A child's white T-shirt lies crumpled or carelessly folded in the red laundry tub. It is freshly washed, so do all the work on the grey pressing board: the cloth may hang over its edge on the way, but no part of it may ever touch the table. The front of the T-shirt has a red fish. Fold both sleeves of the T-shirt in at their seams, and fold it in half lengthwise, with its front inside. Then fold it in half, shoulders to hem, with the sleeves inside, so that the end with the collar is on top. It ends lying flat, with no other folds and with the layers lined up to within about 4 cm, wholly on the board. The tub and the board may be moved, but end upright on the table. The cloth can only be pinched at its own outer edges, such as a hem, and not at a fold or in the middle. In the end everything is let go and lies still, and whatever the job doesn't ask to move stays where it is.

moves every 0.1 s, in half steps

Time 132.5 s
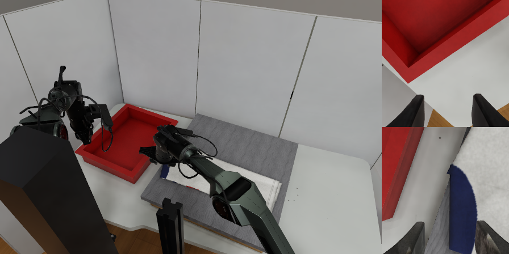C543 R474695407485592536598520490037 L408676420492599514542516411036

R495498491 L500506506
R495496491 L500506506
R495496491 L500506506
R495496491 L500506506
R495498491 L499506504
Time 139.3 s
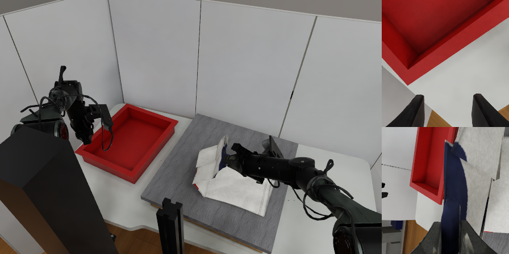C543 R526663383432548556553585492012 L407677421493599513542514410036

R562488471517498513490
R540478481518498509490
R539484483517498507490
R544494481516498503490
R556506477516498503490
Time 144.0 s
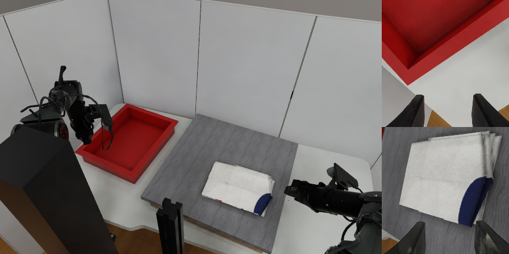C543 R569670360455566560577563489037 L407677421493599513542514410036

R514498472494506483500
R512500479498506486500
R510502480496506489500
R511502482496504489500
R510504480497504491500
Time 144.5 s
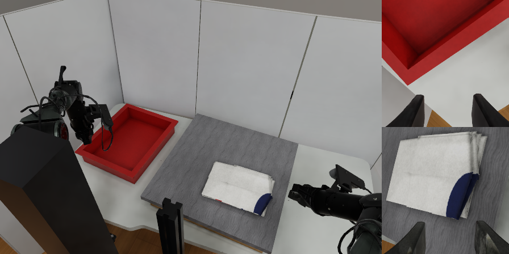C543 R571668356464571561584553488037 L407677421493599513542514410036

R508506485497504492500
R505508490497504497500
R504510494
R503510495
R503510497
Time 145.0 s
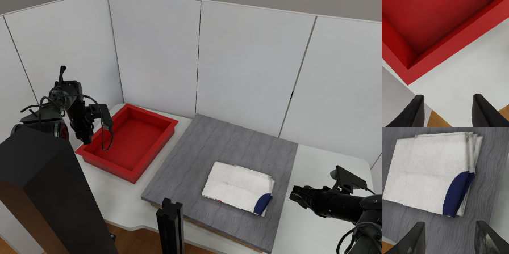C543 R572668354466572561585551488037 L407677421493599513542514410036

R503510497
R503508497
R504506499
R504504501
R503502501
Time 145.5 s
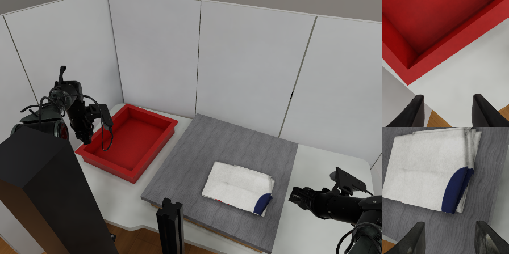C543 R571669354466572560585551486037 L407677421493599513542514410036

hold
hold
hold
hold
hold
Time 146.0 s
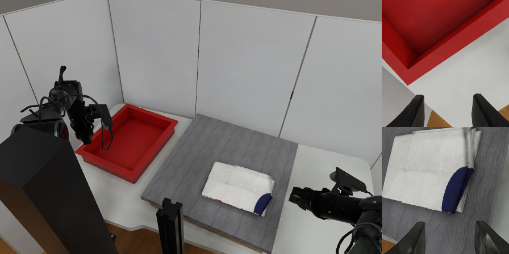C543 R571669354466572560584552486037 L407677421493599513542514410036

hold
hold
hold
hold
hold
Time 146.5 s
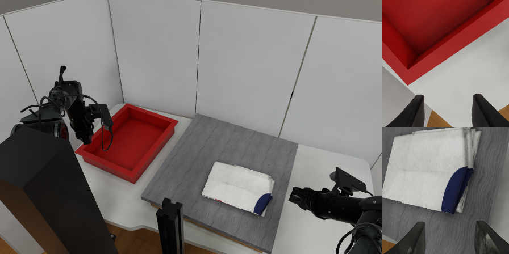C543 R571669354466572560585552486037 L407677421493599513542514410036

done
